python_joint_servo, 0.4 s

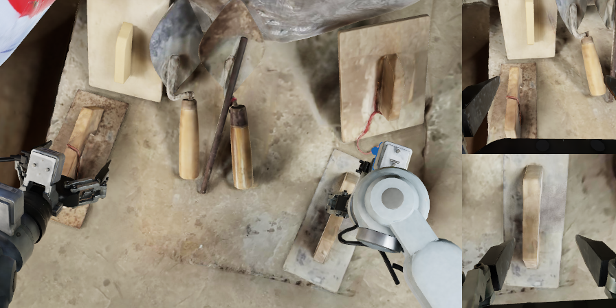R joints -59 71 -2 99 94 -40 80, 366 -133 105, 18 -2 -98, -27 -96 -3, 66. L joints 94 -65 -45 -108 -17 23 22, 416 322 221, 78 -22 -58, -26 -97 1, 101. Camera 98 65 1189, 32 2 -95, 6 -100 0
right.servo_j([-1.035, 1.235, -0.043, 1.727, 1.635, -0.695, 1.389])
right.gripper.move(0.066)
left.servo_j([1.646, -1.137, -0.785, -1.877, -0.289, 0.409, 0.387])
left.gripper.move(0.101)

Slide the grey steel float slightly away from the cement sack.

right.servo_j([-0.902, 1.262, -0.100, 1.569, 1.794, -0.642, 1.464])
right.gripper.move(0.060)
